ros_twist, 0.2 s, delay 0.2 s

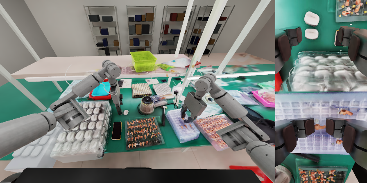R 522 -428 77, -1 0 -100, -99 -16 1, 26. L 600 167 136, 4 -5 -100, -100 -7 -4, 102. Base. Camera 60 -1 818, 76 1 -65, 1 -100 0

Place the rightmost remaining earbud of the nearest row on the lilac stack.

right_twist: {linear: {x: -0.002, y: -0.003, z: -0.003}, angular: {x: 0.00, y: 0.00, z: 0.00}}
right_gripper: {position: 0.046}
left_twist: {linear: {x: 0.000, y: 0.000, z: 0.000}, angular: {x: 0.00, y: 0.00, z: 0.00}}
left_gripper: {position: 0.101}
cmd_vel: {linear: {x: 0.000, y: 0.000}, angular: {z: 0.00}}
